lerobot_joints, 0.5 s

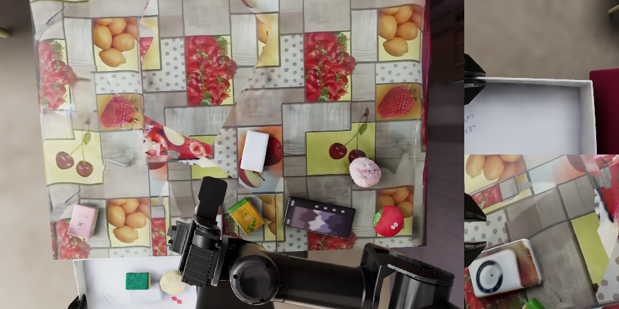R joints 3 -16 81 -106 -100 -5 -78, 33 102 66, -13 21 -97, -29 -94 -16, 22. L joints 41 24 -76 -20 90 -58 -12, -205 396 -75, 40 2 -91, 5 -100 0, 3. Camera 296 18 875, -11 -1 -99, 1 -100 1
{"right_j1.pos": 3.2, "right_j2.pos": -16.3, "right_j3.pos": 80.8, "right_j4.pos": -105.7, "right_j5.pos": -100.3, "right_j6.pos": -5.3, "right_j7.pos": -78.0, "right_grip.pos": 20, "left_j1.pos": 40.6, "left_j2.pos": 24.1, "left_j3.pos": -75.7, "left_j4.pos": -19.6, "left_j5.pos": 90.1, "left_j6.pos": -58.2, "left_j7.pos": -12.1, "left_grip.pos": 3}

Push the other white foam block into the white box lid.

{"right_j1.pos": 9.9, "right_j2.pos": -22.1, "right_j3.pos": 71.4, "right_j4.pos": -112.7, "right_j5.pos": -100.7, "right_j6.pos": -19.5, "right_j7.pos": -77.5, "right_grip.pos": 19, "left_j1.pos": 40.6, "left_j2.pos": 24.1, "left_j3.pos": -75.7, "left_j4.pos": -19.6, "left_j5.pos": 90.1, "left_j6.pos": -58.2, "left_j7.pos": -12.1, "left_grip.pos": 0}
